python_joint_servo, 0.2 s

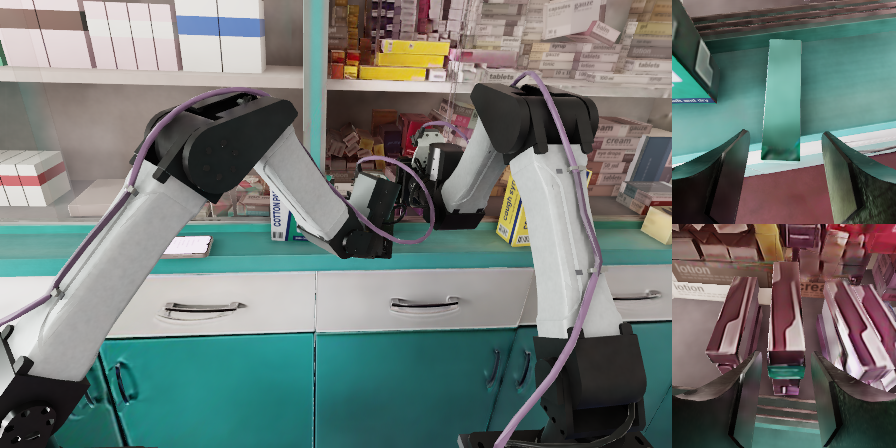R joints 4 130 68 60 -3 0, 597 -219 80, 99 12 -4, 12 -99 0, 40. L joints -48 136 83 27 -37 -16, 457 -107 11, 93 -15 -35, -16 -99 0, 58. Camera -250 8 406, 89 -8 -44, -7 -100 3
right.servo_j([0.075, 2.267, 1.184, 1.041, -0.049, 0.000])
right.gripper.move(0.040)
left.servo_j([-0.845, 2.369, 1.446, 0.475, -0.639, -0.283])
left.gripper.move(0.058)

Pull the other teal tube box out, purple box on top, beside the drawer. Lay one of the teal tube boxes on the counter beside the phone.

right.servo_j([0.078, 2.321, 1.229, 1.014, -0.037, -0.003])
left.servo_j([-0.832, 2.388, 1.445, 0.488, -0.612, -0.260])
